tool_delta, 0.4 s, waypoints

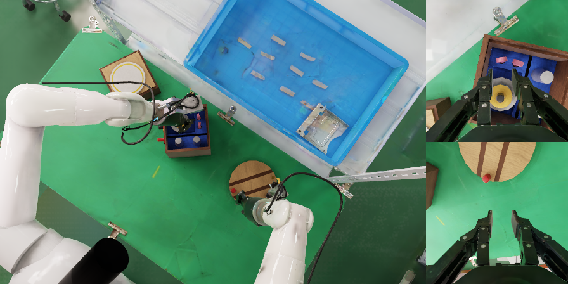R 91 1350 12, -19 98 8, 55 17 -82, 28. L -77 1371 313, 36 92 16, 30 5 -95, 28. Camera 1539, 0 99 16, 100 0 0

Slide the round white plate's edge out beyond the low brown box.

R500500500500500500501 L502500500500500582499
